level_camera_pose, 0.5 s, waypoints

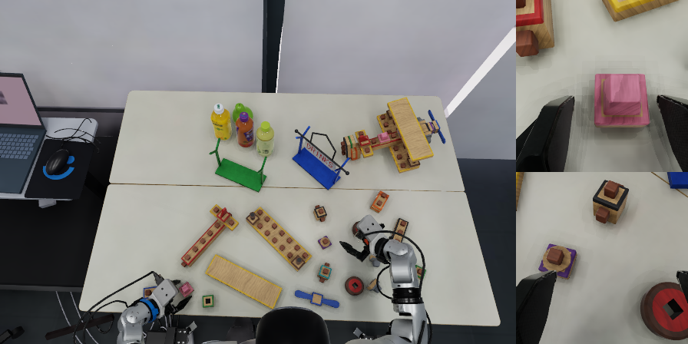R 259 971 281, -53 65 54, 72 1 69, 81. L -232 1031 131, 58 64 50, 66 0 -75, 52. Camera 1048, -1 90 44, 100 2 0
R565743320447565554572501569081 L442758283558564550566500425052

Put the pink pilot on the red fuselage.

R565743320447565554572500569081 L443759283558565550565500424017
